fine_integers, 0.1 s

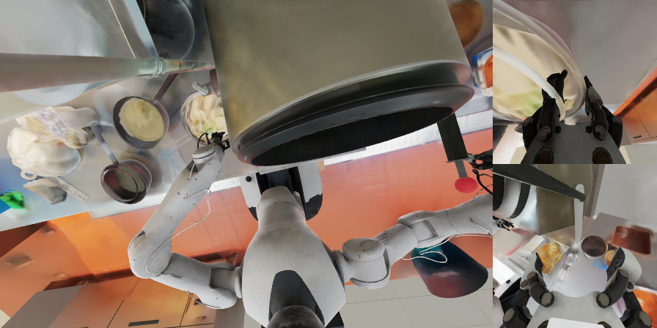R 353 -549 402, 84 48 -27, 49 -87 -1, 121. L 405 172 86, 0 0 -100, -100 -1 0, 25. Camera 641 -74 956, -39 18 -90, -28 -96 -7
35270,-54865,40248,-22115,-5713,-16626,12060,40481,17204,8633,22292,-22113,22,2532

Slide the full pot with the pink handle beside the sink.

35270,-54865,40248,-22115,-5713,-16626,12060,40593,17225,8426,22284,-22121,27,0
